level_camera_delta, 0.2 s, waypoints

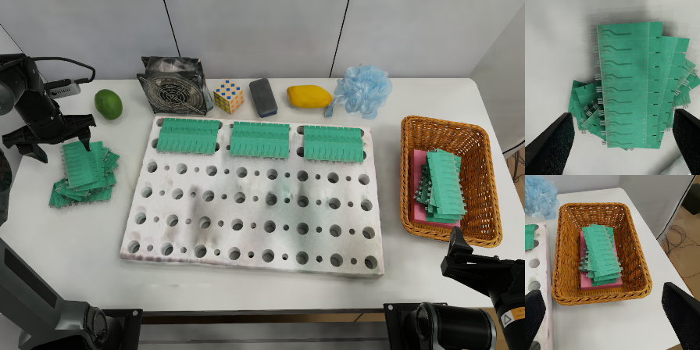R 345 492 132, 27 50 82, 96 -9 -26, 100. L -430 633 377, -12 99 -6, 90 13 41, 81. Camera 730, 0 89 45, 100 0 0

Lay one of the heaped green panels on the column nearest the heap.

L499502499499499500498
